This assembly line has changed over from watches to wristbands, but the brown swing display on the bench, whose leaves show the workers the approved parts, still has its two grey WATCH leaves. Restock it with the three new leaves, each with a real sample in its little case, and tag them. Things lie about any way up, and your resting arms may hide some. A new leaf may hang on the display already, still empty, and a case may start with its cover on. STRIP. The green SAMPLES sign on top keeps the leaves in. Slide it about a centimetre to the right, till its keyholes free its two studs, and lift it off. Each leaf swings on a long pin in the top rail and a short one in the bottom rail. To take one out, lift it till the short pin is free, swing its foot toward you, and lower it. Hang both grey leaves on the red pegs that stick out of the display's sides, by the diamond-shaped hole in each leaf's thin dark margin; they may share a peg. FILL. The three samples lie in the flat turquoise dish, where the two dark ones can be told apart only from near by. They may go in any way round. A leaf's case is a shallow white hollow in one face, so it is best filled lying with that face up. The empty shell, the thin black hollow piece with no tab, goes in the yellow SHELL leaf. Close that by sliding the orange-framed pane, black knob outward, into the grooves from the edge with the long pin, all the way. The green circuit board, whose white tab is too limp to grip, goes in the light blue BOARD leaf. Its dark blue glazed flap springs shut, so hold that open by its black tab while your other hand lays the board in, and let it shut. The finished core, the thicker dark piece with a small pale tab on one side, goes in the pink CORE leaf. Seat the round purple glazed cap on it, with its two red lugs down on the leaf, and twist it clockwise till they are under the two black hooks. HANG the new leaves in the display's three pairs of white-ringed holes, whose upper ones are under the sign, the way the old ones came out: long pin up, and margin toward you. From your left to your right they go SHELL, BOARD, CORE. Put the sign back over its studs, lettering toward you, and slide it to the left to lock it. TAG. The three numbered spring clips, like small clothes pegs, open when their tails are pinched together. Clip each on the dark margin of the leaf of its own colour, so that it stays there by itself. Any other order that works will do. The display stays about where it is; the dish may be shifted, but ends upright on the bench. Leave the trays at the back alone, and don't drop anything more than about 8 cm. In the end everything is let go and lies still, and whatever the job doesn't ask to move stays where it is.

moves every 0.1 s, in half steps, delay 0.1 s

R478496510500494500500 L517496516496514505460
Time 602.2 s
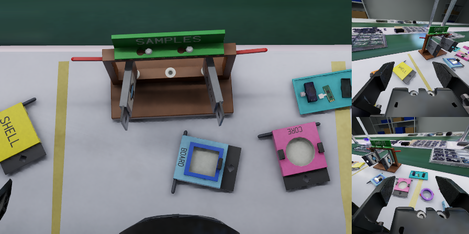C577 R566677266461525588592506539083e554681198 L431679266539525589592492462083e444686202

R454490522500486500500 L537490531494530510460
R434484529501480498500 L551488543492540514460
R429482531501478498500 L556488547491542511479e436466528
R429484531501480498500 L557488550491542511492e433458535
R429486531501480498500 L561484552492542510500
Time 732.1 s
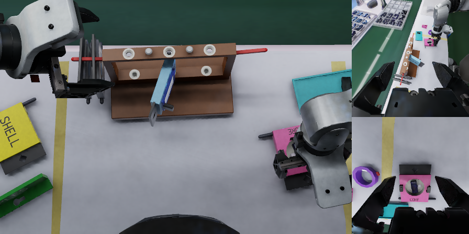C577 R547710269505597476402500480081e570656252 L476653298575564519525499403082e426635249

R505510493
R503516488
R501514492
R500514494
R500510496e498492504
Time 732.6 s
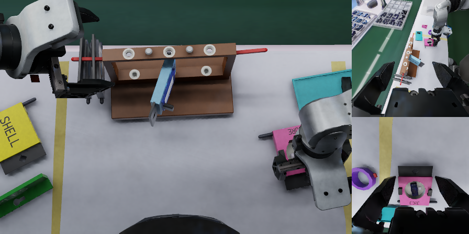C577 R548712268506597476402501479081e570654252 L476653298575564519525499403082e426635249

R501506498e498490504
R504502495
R501504492
R502502496
R502500496
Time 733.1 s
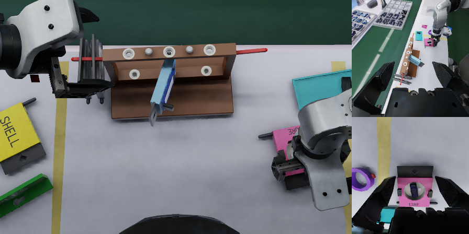C577 R548713268506597476402501479081e570654253 L476653298575564519525499403082e426635249

hold
R501500498498500499460
R499500497498500499460
R499500497497500501460
R496500498499500502460
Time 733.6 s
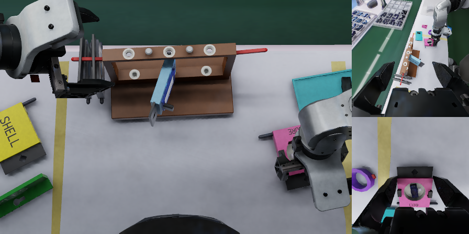C577 R548713268506597476402501479072e570653253 L476653298575564519525499403082e426635249

R498500499499500502460
R487466499498506499490
R478432500497512497490
R453426498495526496490
R435442490491536496490
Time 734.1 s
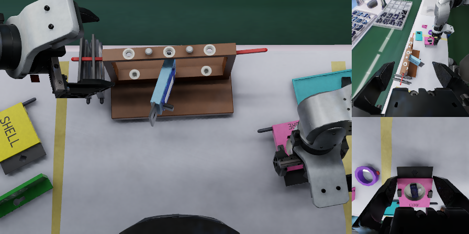C577 R545704269506597476401503485072e570649254 L476653298575564519525499403082e426635249

R427464489490544498490e483468521
R425472492492546499490e479470524
R431488493492548499490
R430498492491548501490
R434502498496548500490
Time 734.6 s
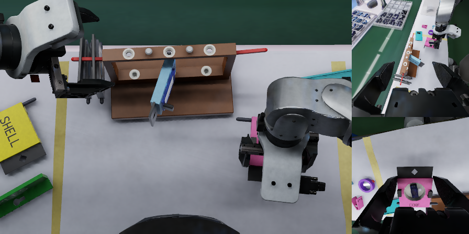C577 R529699267499595468402505518072e566643258 L476653298575564519525499403082e426635249

R435502501499548502490
R443504502502548501490e483488515
R447506502504548502490e483488515
R454508500504548500490
R460510498503548499490
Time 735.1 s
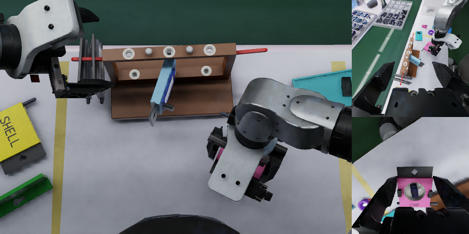C577 R517700267487595470414505551072e563643261 L476653298575564519525499403082e426635249

R464508502504546500490
R470506505506546500490
R472506505509546499490
R475508503509546499490
R476514501507546499490
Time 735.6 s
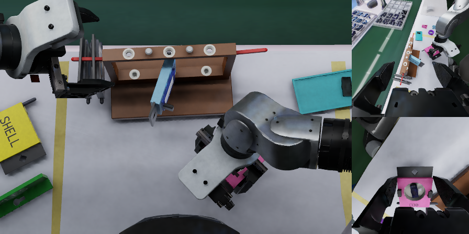C577 R510703266480596479437504578072e560645263 L476653298575564519525499403082e426635249

R479516504507546499490
R479522504507542499490
R482522507509538499490e482548506
R484518506509528499490e486546503
R489514511508516501490
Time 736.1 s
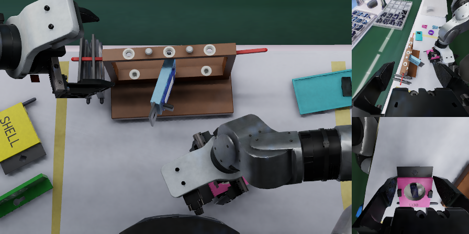C577 R506709264476596486463504593072e557651265 L476653298575564519525499403082e426635249

R494510515508506501490
R497512512506500502490
R495512513506500500490
R496512509506500502490
R496510509506500500490
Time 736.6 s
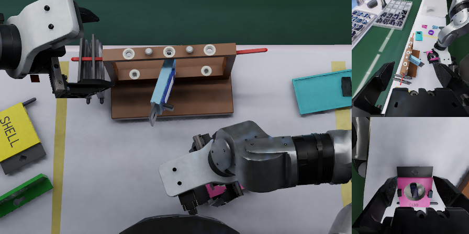C577 R506712265476596488466504594072e556655264 L476653298575564519525499403082e426635249

R498510510506500500490
R495508511506498500490
R496506509
R497504507
R500502506
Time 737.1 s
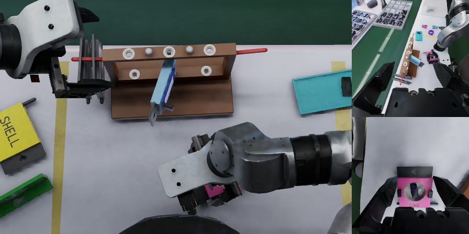C577 R506713265476596488465503594072e556656264 L476653298575564519525499403082e426635249

R500502506
R500502506
R500502506
R500502506
R500502506
R500504506
R500502506
R500502506
R500502506
R500502506
R500502506504500502514
R500502506504500502511
R500502506504500502510
R497498507
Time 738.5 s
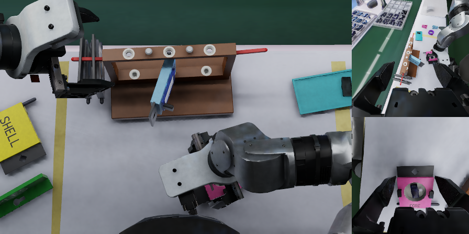C577 R506713265476596489465502594081e556656264 L476653298575564519525499403082e426635249

R498498506
R498498504
hold
R505482504 L519520486499500502500
R511464505501502498500 L538538471498500504500
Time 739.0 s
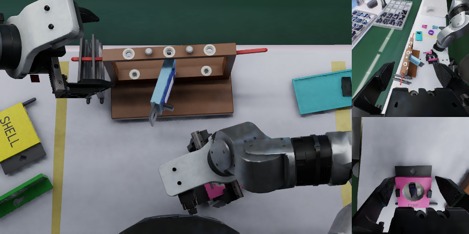C577 R506713267475597491466500594081e557655264 L476654298574564520526500403082e426635249

R513460501 L543540464498500504500
R521466496499500493500 L544538458498500504500
R533474499498502490500 L542540452
R532478501499502491500 L538538451498500504500
R545486501498502488500 L536538450500498500500
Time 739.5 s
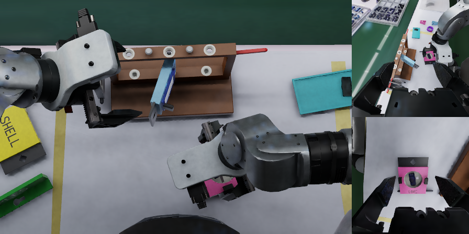C577 R512706269480598494468499595082e560649263 L485664289572567519526499403082e424637247

R559490503500502485500 L535542447
R561494504500502485500 L532540450
R564502507502500486500 L533538453502500496500
R570510508502500484500 L529542456502498496500
R578512511503500482500 L530546454502498494500
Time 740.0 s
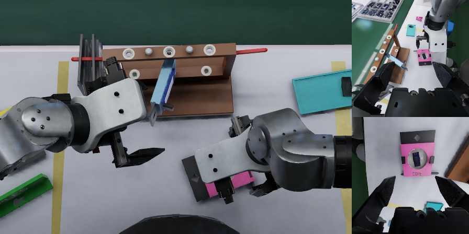C577 R525705271490599495471502596082e566644258 L492673279572566521528501404082e423639244

R578514511501498483500 L527550455502498494500
R582516512501498483500 L527554457502498494500
R583518515502500484500 L523554460502498494500e496542500
R582514512502500486500 L522558464503498493500e496550498
R583510509501500487500 L520556467508498492500
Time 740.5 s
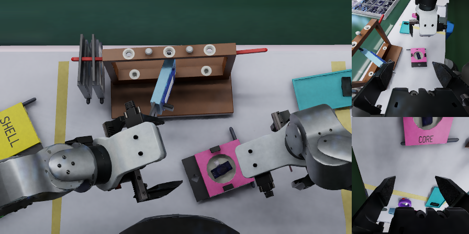C577 R543708274501600498471503596082e572640250 L497685270574564522530498405082e422646243

R584508507500500489500 L517552475510498491500
R585504505501498492500 L513560473506500490500
R585502503 L508564475506500490500
R580498501502498496500 L507560479507500488500
R555500499 L504542484506500492500
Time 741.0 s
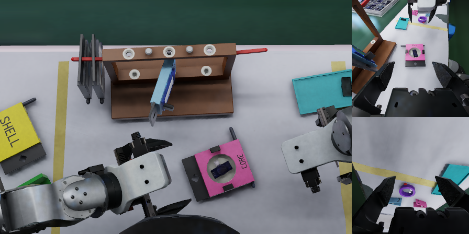C577 R561708275507600500471502596082e576637242 L499698266578557528533501406082e421657240

R544500499 L504534486504502491500
R540500497 L504530484502502490500
R545500497501502498500 L503532482500502489500
R536500498 L505526483499502491500
R529500497 L505522483499502493500
